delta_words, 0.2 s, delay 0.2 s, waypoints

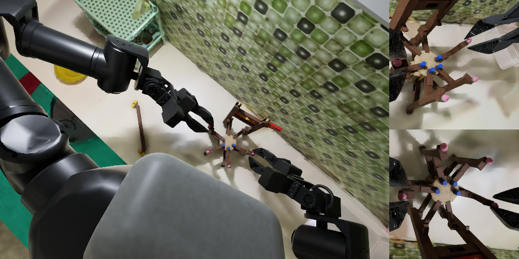R 195 689 21, -35 82 45, 43 -29 86, 18. L 47 688 115, 65 64 -40, -73 39 -56, 19. Camera 851, 0 99 15, 100 0 0

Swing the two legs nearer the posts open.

R left 2 near 1 tipaway 0 L left 3 down 2 near 1 tipaway 0 close 1
